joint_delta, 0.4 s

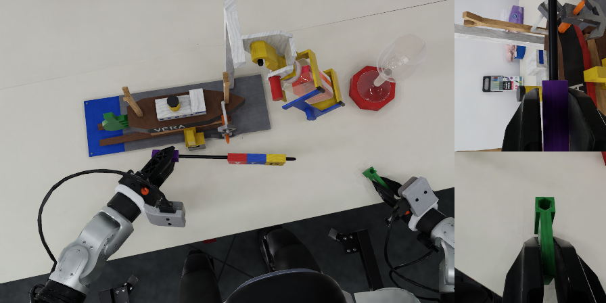R joints 31 -36 -27 -11 26 5 50, 180 -268 40, 76 41 -50, 48 -88 0, 7. L joints -15 80 -27 -23 12 -14 -1, 288 107 150, 65 -71 -28, -36 4 -93, 15. Camera 142 39 844, 19 -4 -98, -19 -98 0

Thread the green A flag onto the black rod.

R509493485475513518494493 L500500500500500500500485
